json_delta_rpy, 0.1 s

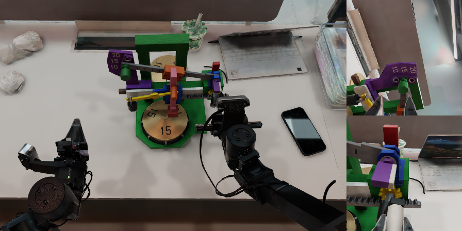R 434 -103 177, 95 18 -24, 18 -98 -2, 15. L 278 230 285, 99 16 -3, 6 -19 98, 19. Camera 17 -5 862, 48 4 -88, 11 -99 1

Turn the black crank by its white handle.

{"right": {"position": {"x": 0.6, "y": -1.9, "z": -3.0}, "rotation": {"roll": -0.2, "pitch": 0.1, "yaw": -0.2}, "grip": 0.00}, "left": {"grip": 0.20}}
